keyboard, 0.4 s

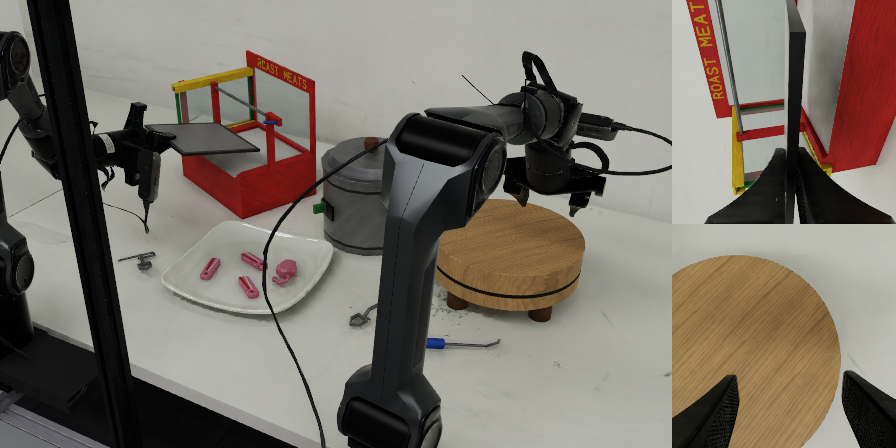R 303 520 974, 24 82 52, 90 0 -43, 62. L -299 561 1281, 60 20 77, -17 98 -12, 5. Camera 711, 0 50 87, 100 0 0

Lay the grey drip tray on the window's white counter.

R> x1 L> d17 f9 w14 x5
